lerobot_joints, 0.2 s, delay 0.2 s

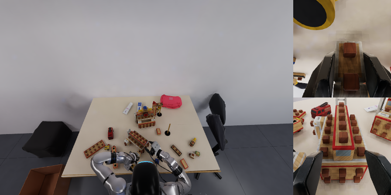R joints -27 -40 15 -34 45 42 12, 292 -12 116, 58 77 -25, 80 -60 0, 53. L joints -89 68 -97 -36 69 -22 -34, 233 66 34, 37 -32 -87, 63 78 -2, 31. Camera -61 -8 1004, 70 1 -72, 2 -100 1
{"right_j1.pos": -26.5, "right_j2.pos": -40.4, "right_j3.pos": 15.1, "right_j4.pos": -33.6, "right_j5.pos": 45.0, "right_j6.pos": 42.4, "right_j7.pos": 12.4, "right_grip.pos": 64, "left_j1.pos": -88.7, "left_j2.pos": 67.5, "left_j3.pos": -96.8, "left_j4.pos": -36.2, "left_j5.pos": 68.8, "left_j6.pos": -22.4, "left_j7.pos": -33.9, "left_grip.pos": 38}

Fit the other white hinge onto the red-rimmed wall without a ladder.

{"right_j1.pos": -28.1, "right_j2.pos": -39.0, "right_j3.pos": 16.5, "right_j4.pos": -32.2, "right_j5.pos": 44.2, "right_j6.pos": 42.4, "right_j7.pos": 12.0, "right_grip.pos": 66, "left_j1.pos": -88.3, "left_j2.pos": 68.5, "left_j3.pos": -96.2, "left_j4.pos": -35.1, "left_j5.pos": 69.6, "left_j6.pos": -22.2, "left_j7.pos": -33.6, "left_grip.pos": 0}
